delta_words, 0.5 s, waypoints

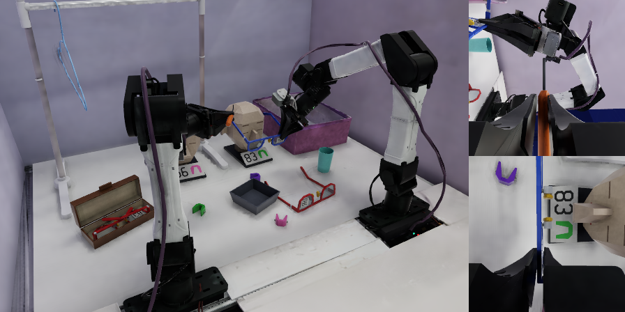R 156 482 1004, -72 68 -16, -47 -30 83, 4. L -18 363 872, 68 -4 73, -4 -100 -2, 12. Camera 610, 0 49 87, 100 -1 0

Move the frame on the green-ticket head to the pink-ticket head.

R left 2 up 12 away 6 tipaway 3 cw 1 tipleft 1 close 4 L right 0 tipaway 0 close 12
